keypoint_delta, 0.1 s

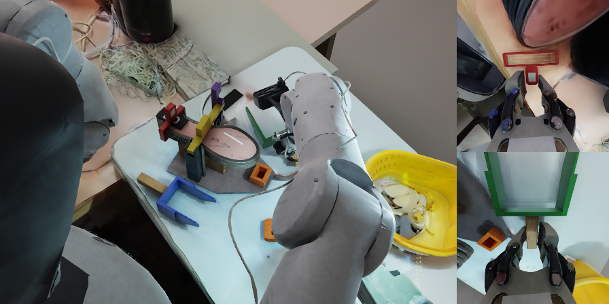R 134 905 580, -5 96 26, 91 -7 41, 21. L -369 953 517, -47 87 -11, -22 0 98, 24. Camera 986, 0 84 54, 100 0 0

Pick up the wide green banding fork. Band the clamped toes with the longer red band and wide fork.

R510467497516497513476500497 L512464494518507483507508529
